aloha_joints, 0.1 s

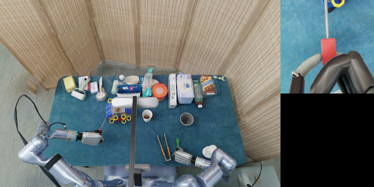R joints 31 -87 -35 -58 -114 90 -54, 234 -267 5, 43 3 -90, -5 100 1, 8, tips -7 96 111, -23 112 141, -32 79 99, -43 85 79, -59 88 69. L joints -51 -51 15 -69 149 88 31, 301 259 170, 36 -2 -93, -39 -91 -13, 23, tips 12 95 115, 34 124 143, 27 81 76, 46 85 70, 60 86 57. Camera 16 -24 1303, 45 2 -89, 3 -100 -1
[-0.895, -0.885, 0.254, -1.213, 2.607, 1.529, 0.535, 0.22, 0.012, 0.095, 0.115, 0.034, 0.124, 0.143, 0.027, 0.081, 0.076, 0.046, 0.085, 0.070, 0.060, 0.086, 0.057, 0.548, -1.520, -0.608, -1.004, -1.998, 1.565, -0.936, 0.07, -0.007, 0.096, 0.111, -0.023, 0.112, 0.141, -0.032, 0.079, 0.099, -0.043, 0.085, 0.079, -0.059, 0.088, 0.069]

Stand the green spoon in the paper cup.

[-0.761, -1.054, 0.250, -1.120, 2.611, 1.509, 0.668, 0.00, 0.012, 0.095, 0.116, 0.034, 0.123, 0.143, 0.027, 0.081, 0.076, 0.046, 0.085, 0.070, 0.060, 0.086, 0.057, 0.565, -1.484, -0.609, -1.071, -2.000, 1.555, -0.958, 0.00, -0.007, 0.096, 0.111, -0.023, 0.112, 0.141, -0.032, 0.079, 0.099, -0.043, 0.085, 0.079, -0.059, 0.088, 0.069]
